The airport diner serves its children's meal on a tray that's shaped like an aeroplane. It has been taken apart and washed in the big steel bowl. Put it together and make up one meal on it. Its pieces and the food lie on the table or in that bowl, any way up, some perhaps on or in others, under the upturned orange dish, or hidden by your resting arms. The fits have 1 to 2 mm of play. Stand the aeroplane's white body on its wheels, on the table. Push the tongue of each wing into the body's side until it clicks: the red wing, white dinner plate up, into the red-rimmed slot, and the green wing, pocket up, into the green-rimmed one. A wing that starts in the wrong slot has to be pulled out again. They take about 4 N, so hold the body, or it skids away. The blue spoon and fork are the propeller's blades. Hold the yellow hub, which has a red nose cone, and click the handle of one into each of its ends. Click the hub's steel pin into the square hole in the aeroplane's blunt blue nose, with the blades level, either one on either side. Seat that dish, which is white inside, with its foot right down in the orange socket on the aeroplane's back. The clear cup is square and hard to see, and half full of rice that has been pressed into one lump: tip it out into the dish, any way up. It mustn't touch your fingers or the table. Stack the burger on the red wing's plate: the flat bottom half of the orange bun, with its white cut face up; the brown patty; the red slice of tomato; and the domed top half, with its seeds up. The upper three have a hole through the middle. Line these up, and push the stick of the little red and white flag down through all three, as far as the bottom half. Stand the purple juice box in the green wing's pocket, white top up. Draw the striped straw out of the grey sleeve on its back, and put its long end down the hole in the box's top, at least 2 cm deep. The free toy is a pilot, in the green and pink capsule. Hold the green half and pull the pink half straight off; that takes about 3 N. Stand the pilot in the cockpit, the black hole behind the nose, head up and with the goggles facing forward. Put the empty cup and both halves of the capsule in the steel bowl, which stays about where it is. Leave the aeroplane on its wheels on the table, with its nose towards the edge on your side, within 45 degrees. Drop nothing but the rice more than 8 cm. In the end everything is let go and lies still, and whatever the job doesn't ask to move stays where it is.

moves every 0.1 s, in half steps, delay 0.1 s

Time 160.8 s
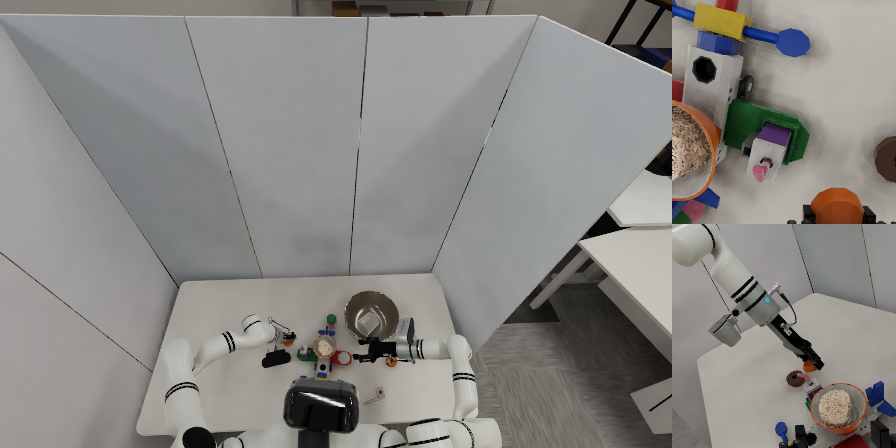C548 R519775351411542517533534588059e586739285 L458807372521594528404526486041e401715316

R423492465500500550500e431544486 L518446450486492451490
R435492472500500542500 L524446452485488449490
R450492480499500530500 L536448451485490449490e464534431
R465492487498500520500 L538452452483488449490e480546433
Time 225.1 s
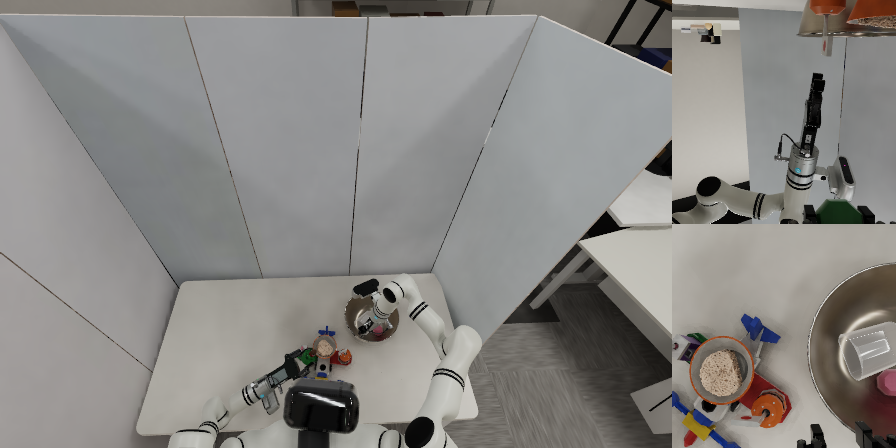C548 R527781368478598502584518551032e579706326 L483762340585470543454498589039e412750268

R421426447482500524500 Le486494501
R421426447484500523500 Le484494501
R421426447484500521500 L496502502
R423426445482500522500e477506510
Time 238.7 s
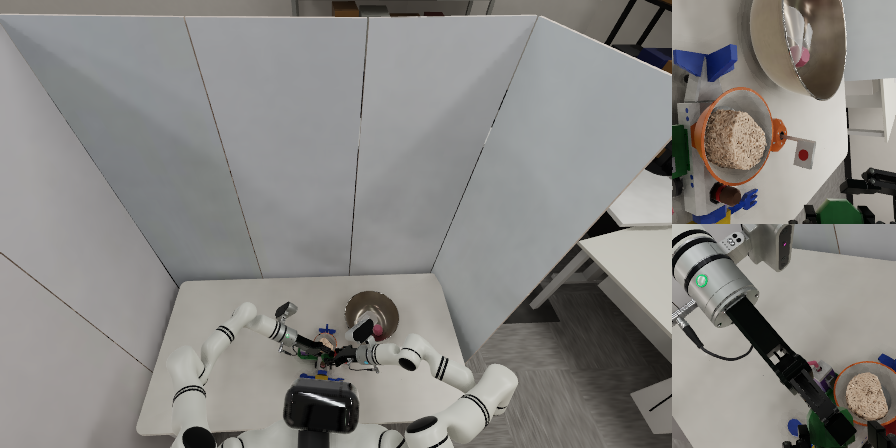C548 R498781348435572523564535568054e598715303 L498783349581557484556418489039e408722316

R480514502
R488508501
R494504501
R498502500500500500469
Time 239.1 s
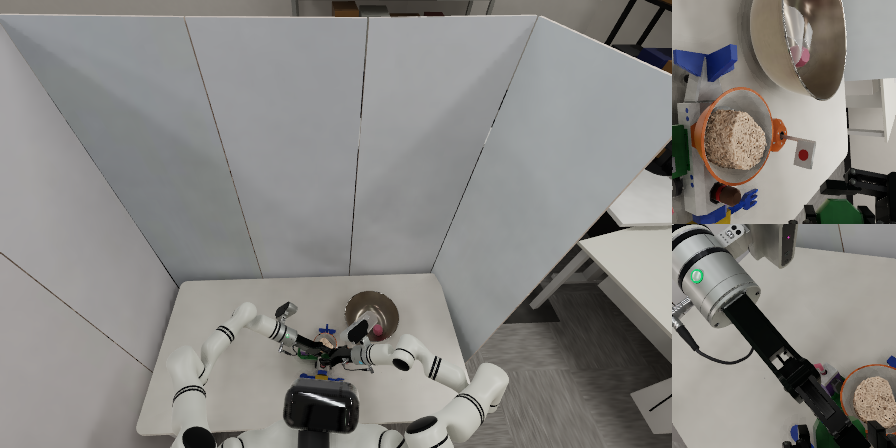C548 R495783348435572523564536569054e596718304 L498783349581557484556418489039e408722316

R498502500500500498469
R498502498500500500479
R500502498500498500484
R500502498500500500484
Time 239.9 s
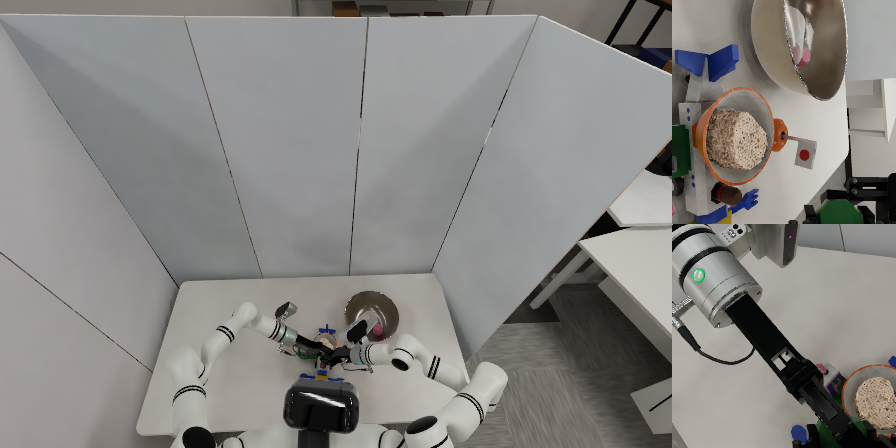C548 R495783348435572523564535569039e595718305 L498783349581557484556418489039e408722316

hold
L502500500500500498516
L502500500500500498516
L500500502500498500512
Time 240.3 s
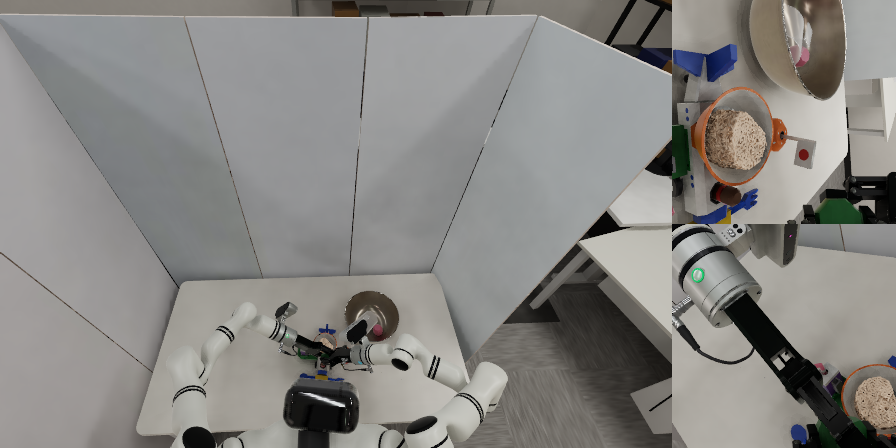C548 R495783348435573523564535569039e595718305 L498783349581556483555417489046e408722316

hold
hold
hold
hold
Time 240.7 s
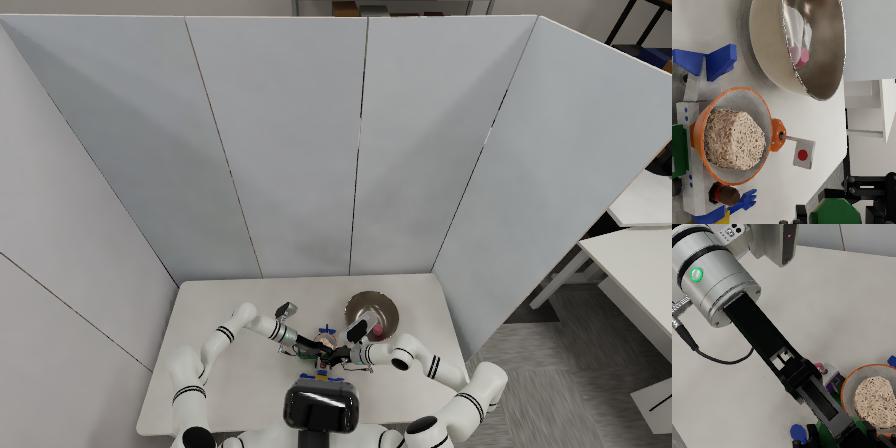C548 R495783348435573523564535569039e595718305 L498783349581556484555417490053e408722316

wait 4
L490492501
L480484504
L468476507
L462472507
R517506531509496493490 L459474508
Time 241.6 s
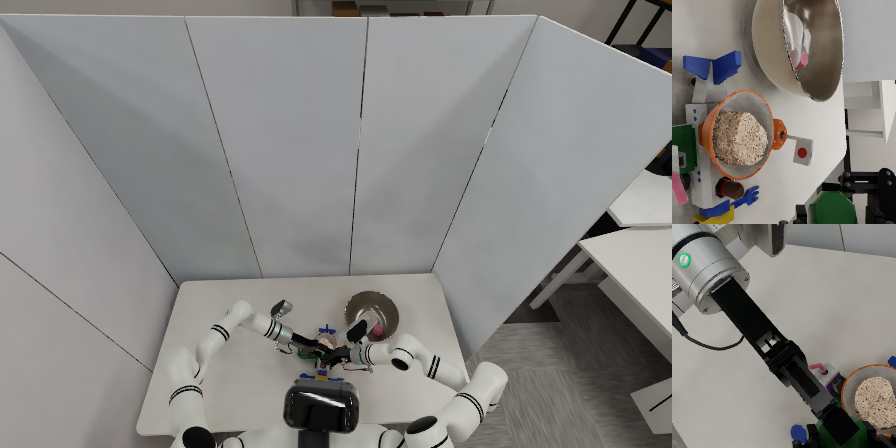C548 R495783348435573523564535569039e595718305 L493780350581557484556418489053e405720316

R531510559521492484490 L460476505504502502500
R550514588530488473490 L444484497517508507500
R557516599535484469490 L427492490527512512500
R568516608535484465490 L413502490536514517500
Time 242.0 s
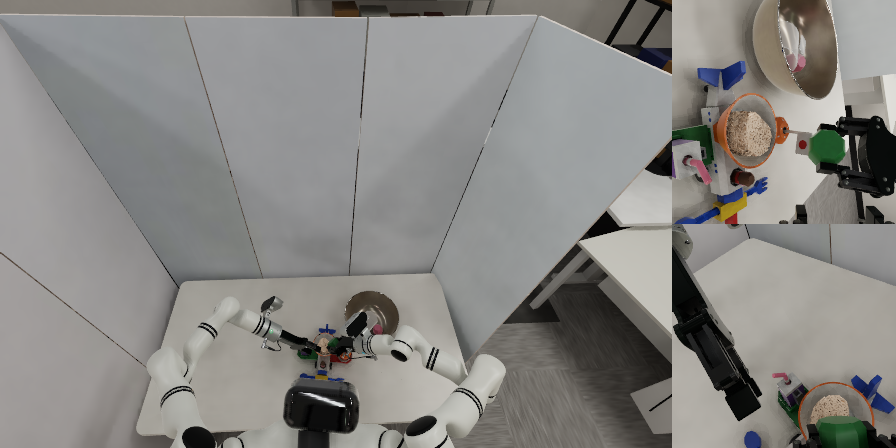C548 R502785362443576531561514578039e594714309 L483775349579560485557420480053e398717313

R571516604533484463490 L409504490540516519500
R579514599529482459490 L407506488542514520500
R584516591524482458490 L406508486542514520500
R591516580518482456490 L406506484540516521500
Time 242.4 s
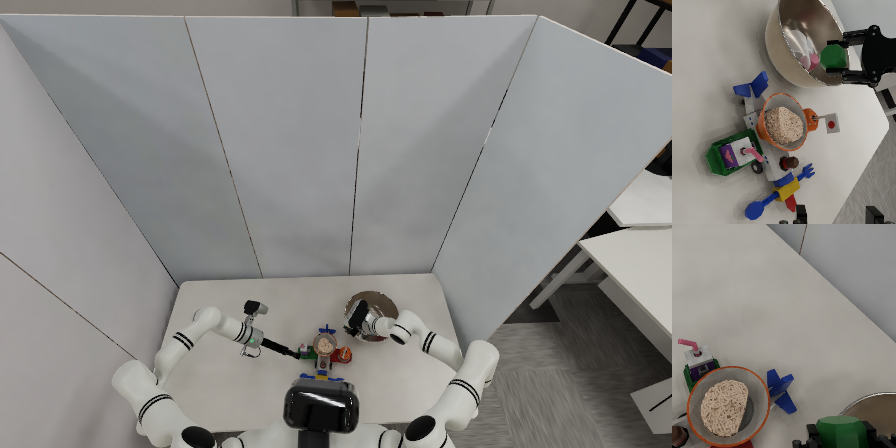C548 R517789383460581543548479585039e591708316 L466776347569572496562438452053e384711303

R596520570514480455490 L408506486540516521500
R599524552506478455490 L408506486540514519500
R599532535498476456490 L406508482540514519500
R591538512490474459490e476502518 L418508483534512517500
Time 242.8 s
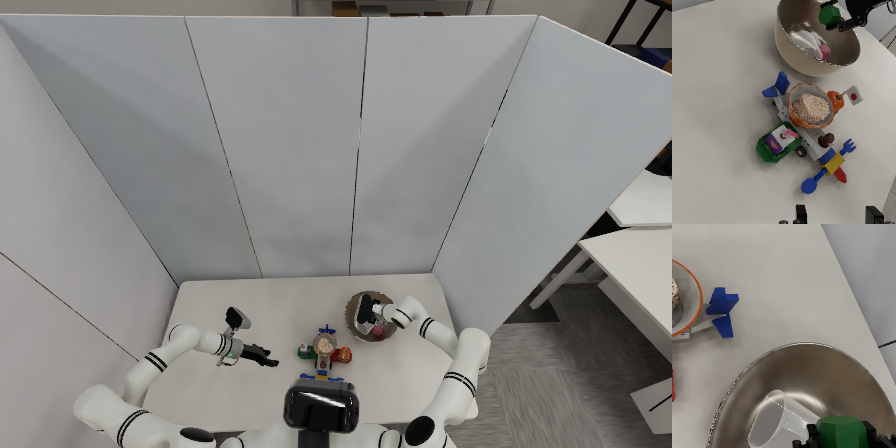C548 R535793395478586545526460588039e587703321 L450777344560579509561462431053e375706290

R582544491483474461490e473512514 L434508486527508514500
R551560485484482475490 L455504490519506510500e491502447
R528566494491490487490 L467504491511504507500
R506562497495496494490 L486502495506502501500
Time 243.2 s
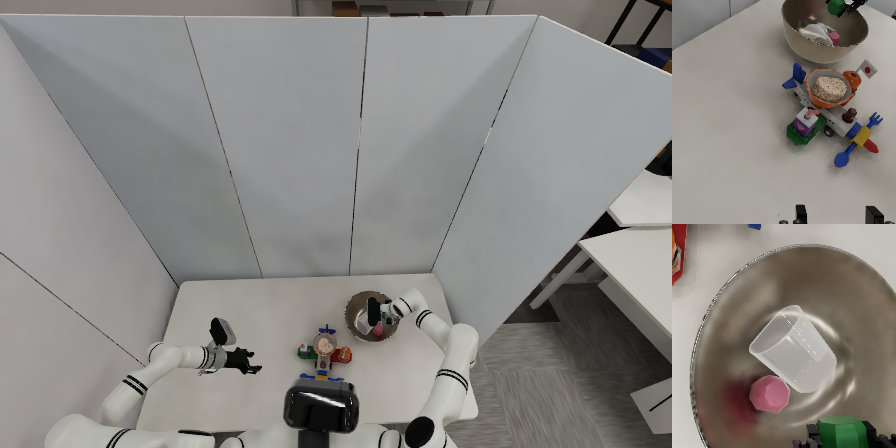C548 R553803396496593535498464593039e581706325 L436778342553582523558485420053e370704275

R496554502 L496502496
R492540503
R494530499
R496516496
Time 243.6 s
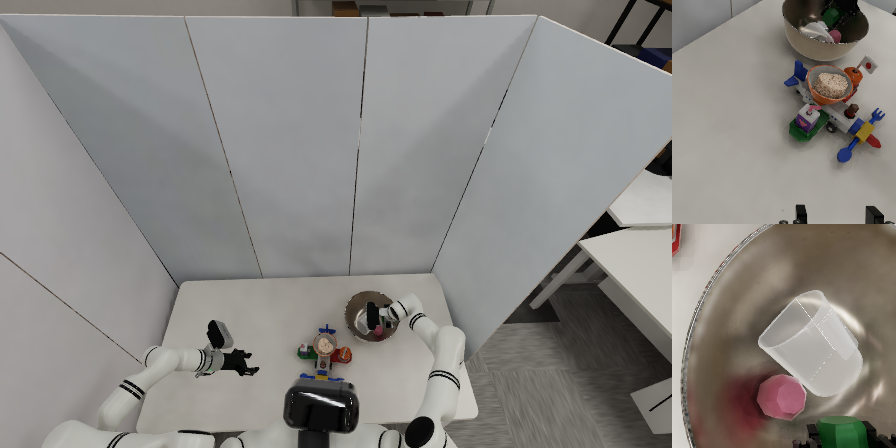C548 R553812397498594535496465594039e576711326 L435778341552582524558487419053e370704272

R498508496
R500504496
R502504496
R502502496
R502502498
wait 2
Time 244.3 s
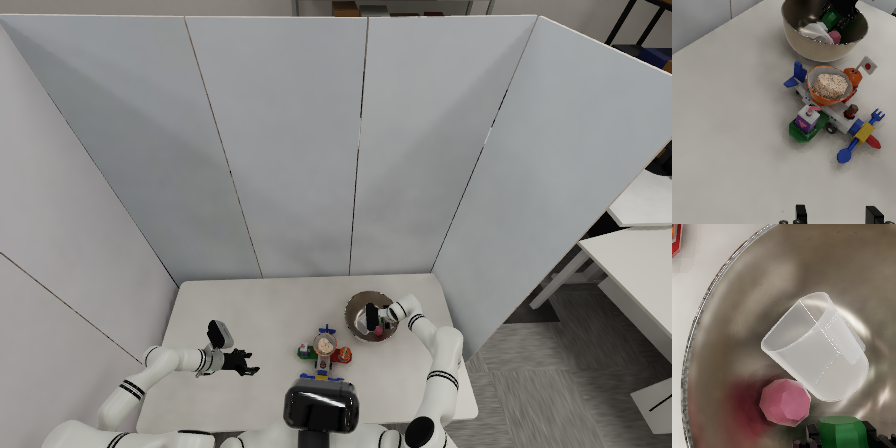C548 R553813397497594534496466594039e575712326 L435778341552582524558487419053e370704272

hold
hold
R500502498500500500515
R500500500500500500515
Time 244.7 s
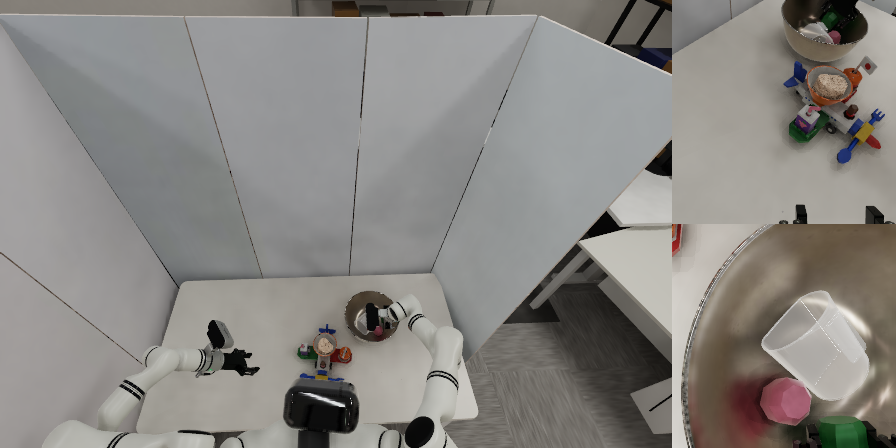C548 R553814397497594534496466594040e575712326 L435778341552582524558487419053e370704272

R500500500500500500512
hold
hold
hold
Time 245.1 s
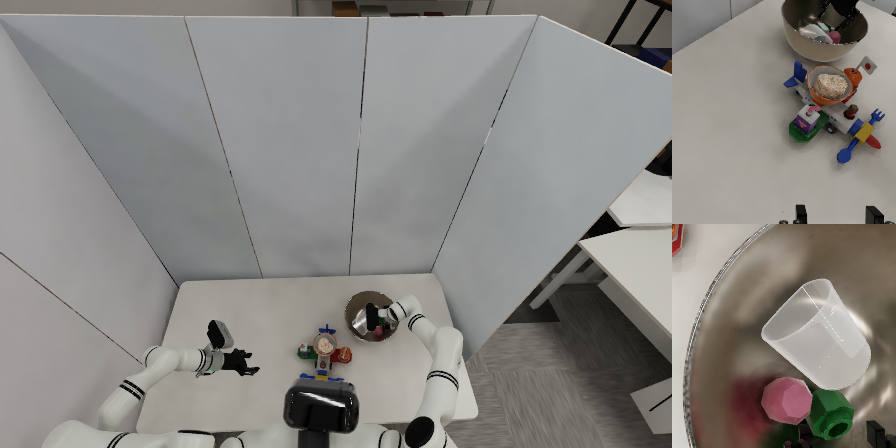C548 R553814397497594534496466594053e575712326 L435778341552582524558487419053e370704272

hold
R500486496
R501474492
R507462487
R511454485
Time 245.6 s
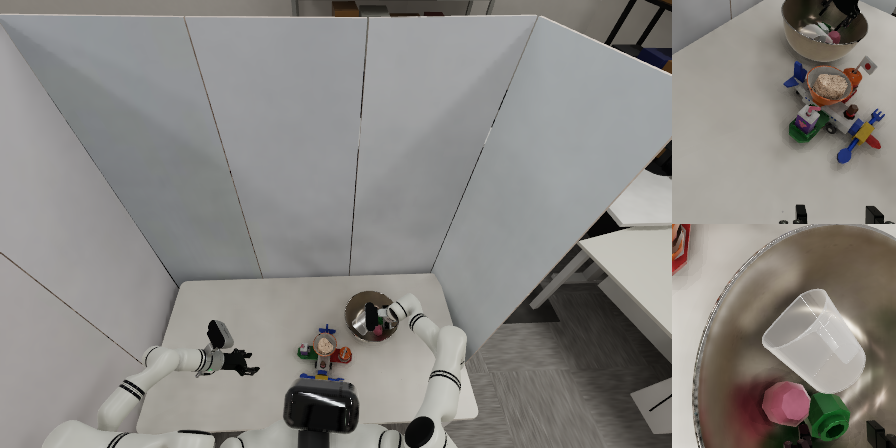C548 R552810396497594534497466594053e578710325 L435778341552582524558487419053e370704272

R511452483500500500500
R511452483498502502500
R501452470493510513500
R492450457488516523500
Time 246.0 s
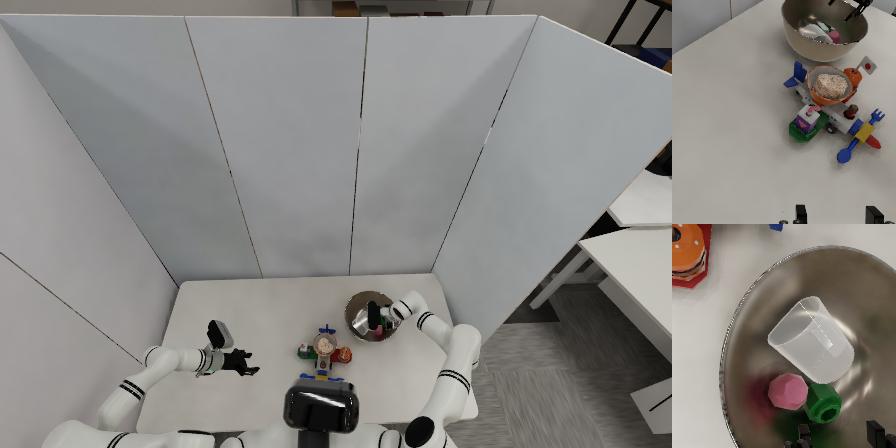C548 R552801391494594532499467595053e584704323 L435778341552582524558487419053e370704272

R491454445483522532500e549488464
R489456439481528536500e550496455
R490462431477528536500
R488460433477528538500
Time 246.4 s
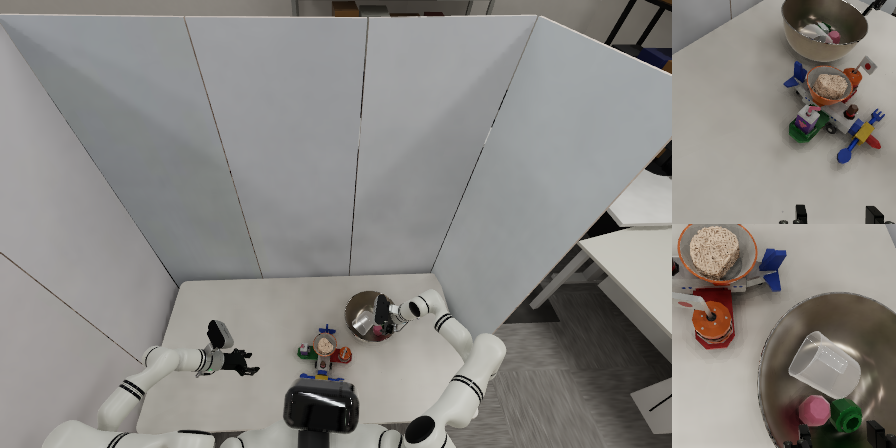C548 R547791380476594523521482596053e593701316 L435778341552582524558487419053e370704272

R486458437479528538500
R484460433479528538500
R487466443483524532500
R492472453484520525500
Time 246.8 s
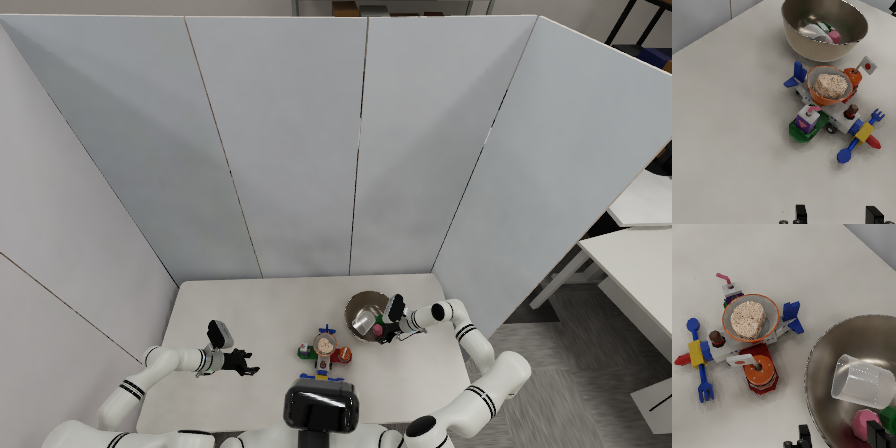C548 R543783369456588517540502592053e601700307 L435778341552582524558487419053e370704272

R495480466488514519500e515512467
R498488476491508513500e510514475
R497498484497504506500
R497500494
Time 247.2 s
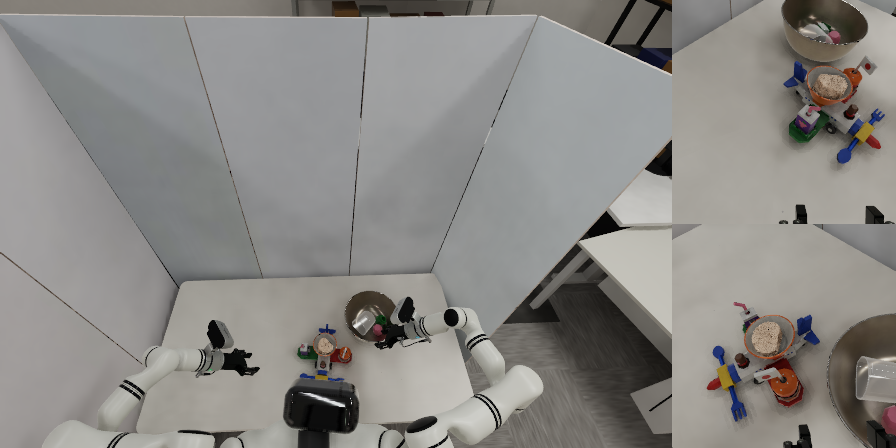C548 R542778362445582515548516586053e605702300 L435778341552582524558487419053e370704272

hold
hold
hold
hold
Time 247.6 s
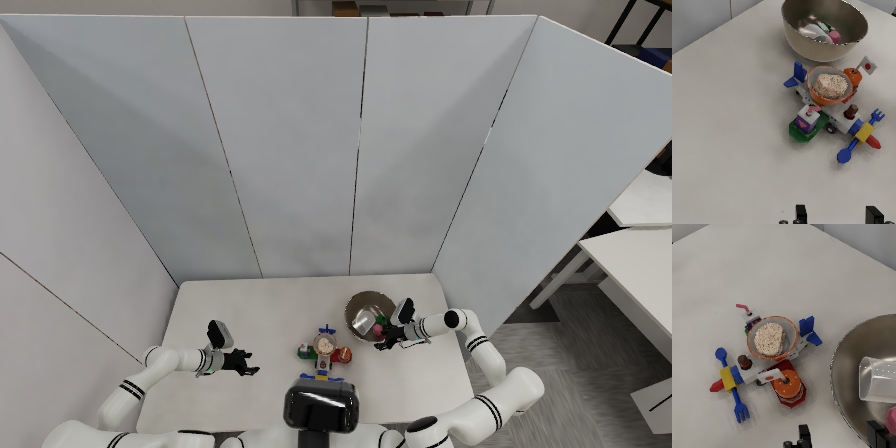C548 R541778361444582515548517586053e605702299 L435778341552582524558487419053e370704272

hold
hold
hold
hold
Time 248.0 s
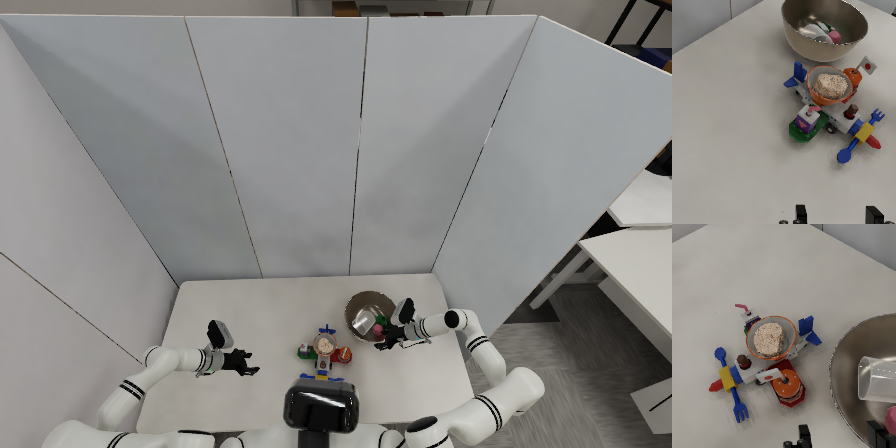C548 R541778361445582516549517586053e605702299 L435778341552582524558487419053e370704272

hold
hold
hold
hold
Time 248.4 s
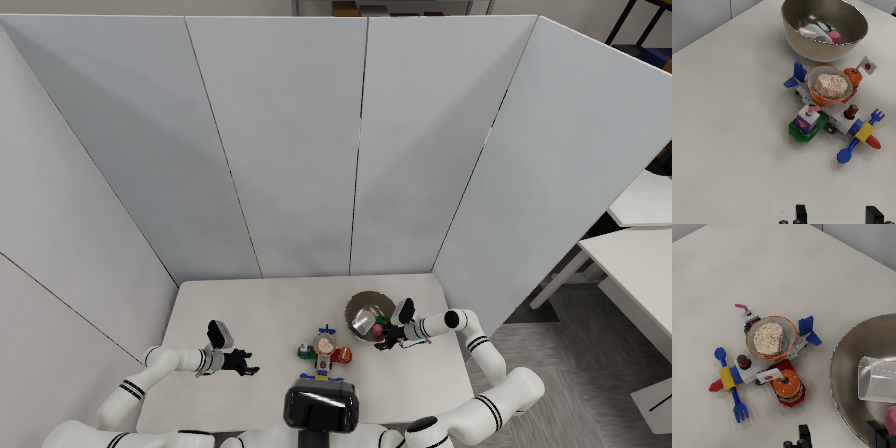C548 R541778361445582516549517586053e605702299 L435778341552582524558487419053e370704272

hold
hold
hold
hold
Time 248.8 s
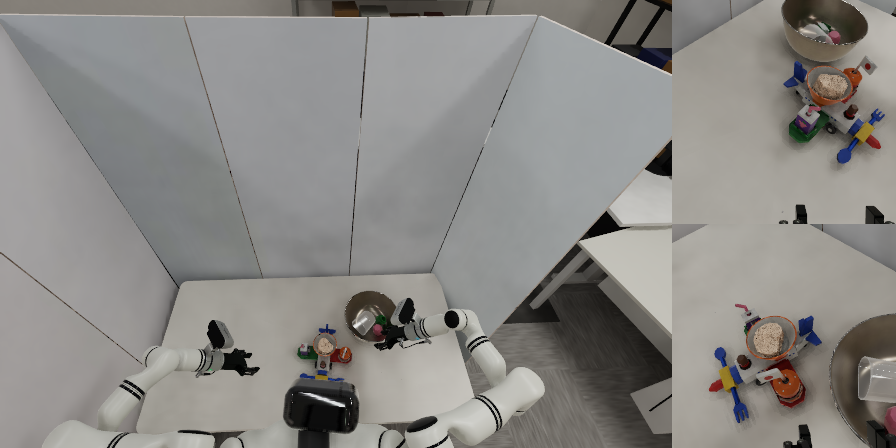C548 R541778361445582516549517586053e605702299 L435778341552582524558487419053e370704272

done
